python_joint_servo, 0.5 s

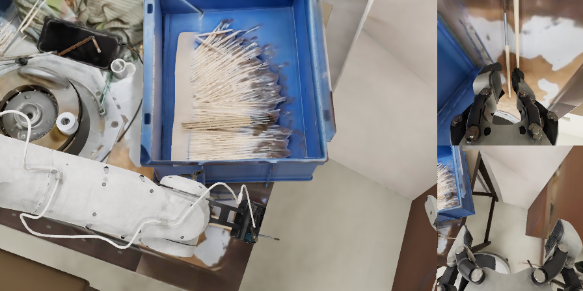R joints -68 -40 80 -134 -50 31 76, 455 -249 290, 79 11 -60, 14 -99 1, 120. L joints 2 -59 30 -102 36 0 -55, 381 137 19, 26 1 -97, -96 -4 -26, 14. Camera 179 22 1008, 32 11 -94, 33 -95 0
right.servo_j([-1.180, -0.706, 1.398, -2.345, -0.869, 0.539, 1.325])
right.gripper.move(0.120)
left.servo_j([0.027, -1.028, 0.518, -1.774, 0.637, -0.006, -0.968])
left.gripper.move(0.014)

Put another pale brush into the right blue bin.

left.servo_j([0.043, -1.038, 0.521, -1.743, 0.641, -0.015, -0.949])
left.gripper.move(0.000)
